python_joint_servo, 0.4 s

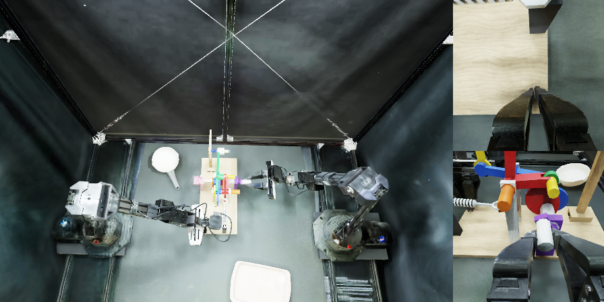R joints -51 10 52 -61 -60 22, 188 -97 116, -1 97 -26, 100 2 4, 15. L joints 1 11 35 2 23 -1, 15 73 21, 1 -36 -93, -100 -2 0, 0. Camera -218 11 1249, 43 -1 -90, 2 -100 2
right.servo_j([-0.887, 0.167, 0.914, -1.056, -1.040, 0.392])
right.gripper.move(0.015)
left.servo_j([0.026, 0.188, 0.602, 0.029, 0.409, -0.023])
left.gripper.move(0.000)

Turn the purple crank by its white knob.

right.servo_j([-0.954, 0.243, 0.833, -1.086, -1.066, 0.389])
right.gripper.move(0.000)
left.servo_j([0.025, 0.201, 0.611, 0.026, 0.410, -0.021])
